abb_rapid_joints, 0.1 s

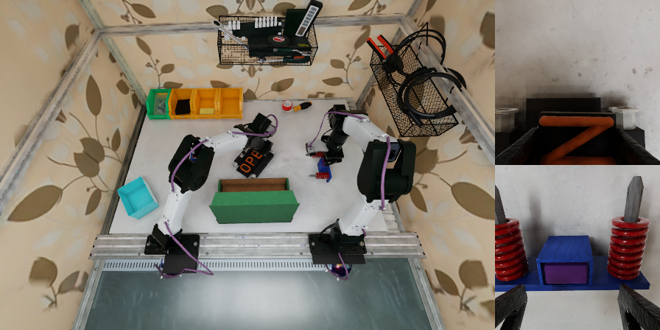R joints -1 105 78 -62 0 -90, 335 -309 85, 1 0 -100, 100 -1 1, 62. L joints -41 130 98 -27 1 -2, 423 -52 46, 38 -32 -86, -62 -78 2, 53. Camera -114 -4 840, 49 3 -87, 0 -100 -4
T_ROB_R: MoveAbsJ [-0.6,105.1,77.5,-62.2,0.2,-90.1], vmax, fine, tool0;
T_ROB_R: g_MoveTo 61.9;
T_ROB_L: MoveAbsJ [-40.7,130.4,98.4,-27.4,0.7,-2.4], vmax, fine, tool0;
T_ROB_L: g_MoveTo 53.1;

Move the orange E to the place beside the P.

T_ROB_R: MoveAbsJ [-0.7,105.3,77.9,-63.4,0.1,-90.3], vmax, fine, tool0;
T_ROB_R: g_MoveTo 61.3;
T_ROB_L: MoveAbsJ [-40.5,130.6,98.2,-26.6,0.1,-2.8], vmax, fine, tool0;
T_ROB_L: g_MoveTo 46.3;
